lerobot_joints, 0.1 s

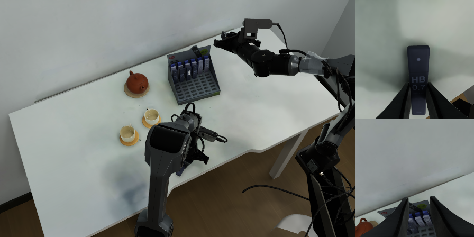R joints 43 87 -60 89 -38 -63, 440 -182 302, 93 -9 -34, -19 -94 -27, 26. L joints -36 113 -60 1 53 4, 204 103 15, -12 15 -98, -81 -58 1, 17. Camera -250 365 1123, 48 -25 -84, -46 -89 0
{"right_j1.pos": 42.6, "right_j2.pos": 86.8, "right_j3.pos": -60.0, "right_j4.pos": 89.5, "right_j5.pos": -37.7, "right_j6.pos": -63.1, "right_grip.pos": 26, "left_j1.pos": -35.6, "left_j2.pos": 113.3, "left_j3.pos": -59.9, "left_j4.pos": 1.0, "left_j5.pos": 52.7, "left_j6.pos": 4.0, "left_grip.pos": 17}

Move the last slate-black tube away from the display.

{"right_j1.pos": 42.6, "right_j2.pos": 86.8, "right_j3.pos": -60.0, "right_j4.pos": 89.5, "right_j5.pos": -37.7, "right_j6.pos": -63.1, "right_grip.pos": 25, "left_j1.pos": -36.0, "left_j2.pos": 112.8, "left_j3.pos": -59.2, "left_j4.pos": 1.7, "left_j5.pos": 51.6, "left_j6.pos": 3.7, "left_grip.pos": 31}
